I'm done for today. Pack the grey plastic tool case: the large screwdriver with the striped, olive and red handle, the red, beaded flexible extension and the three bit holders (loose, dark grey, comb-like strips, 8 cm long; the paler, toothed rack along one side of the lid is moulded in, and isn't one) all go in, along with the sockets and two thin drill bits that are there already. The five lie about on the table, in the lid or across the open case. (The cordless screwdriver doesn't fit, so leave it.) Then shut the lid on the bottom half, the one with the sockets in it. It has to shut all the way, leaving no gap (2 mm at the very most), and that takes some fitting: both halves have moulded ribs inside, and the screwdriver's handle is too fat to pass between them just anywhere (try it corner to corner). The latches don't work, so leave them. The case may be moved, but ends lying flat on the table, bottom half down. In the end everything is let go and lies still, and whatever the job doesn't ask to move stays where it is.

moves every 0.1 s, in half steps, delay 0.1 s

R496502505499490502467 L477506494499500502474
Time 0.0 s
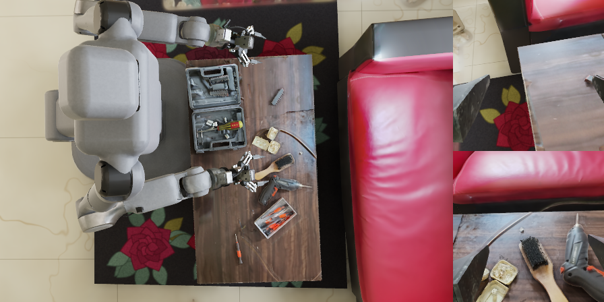C588 R526954238580558512515499401089e377897205 L524956348580560492486506401088e374900365

R492506510499478504467 L453514488499502504474
R489508507495470507476 L438520484501502504480e457464525
R487510506494466506493 L436518482501502504493e459460532
R489508507492464506500 L433518479500502506500
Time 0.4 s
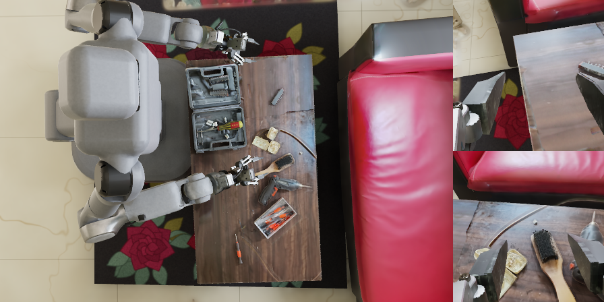C588 R524955241575561525532500405057e380894196 L516959346579561491485505401063e368896366

R489510507492462506500e551458410 L435518479500502506500
R488510511492462506500e558456414 L436518482500502506500
R486512510492462506500 L436518482e465458522
R487512512492462506500 L436518484499502504500e468458525
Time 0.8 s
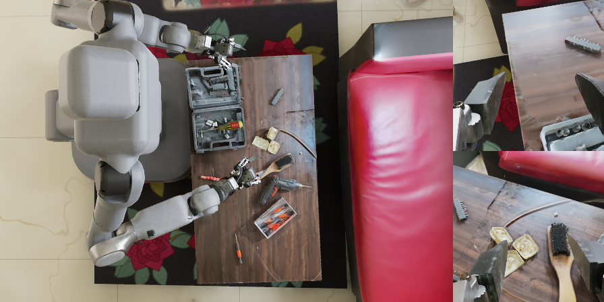C588 R521957244563566541556497417057e390886181 L503962342576564490484504401063e360889368

R490512509490462503500 L431522480500504506500
R490510511490462503500 L433520480500502506500
R490512511490462503500 L435518481500502506500
R492510512490462503500 L436518484500502506500
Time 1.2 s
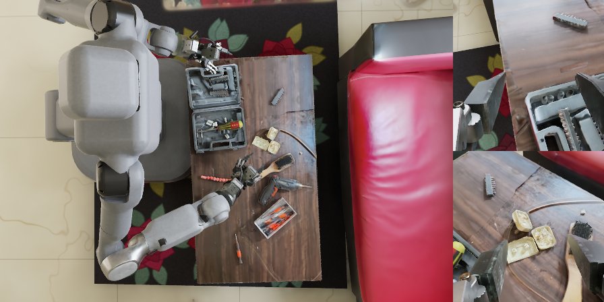C588 R518959248548570553577495436057e401881171 L490966339574567489482503402063e354881371

R492510512490462503500 L436518482
R493508513491462501500 L435520481500502506500e478462514
R493510513492462499500 L430524482499502508500e482462515
R491510514490462499500 L436520484500502506500
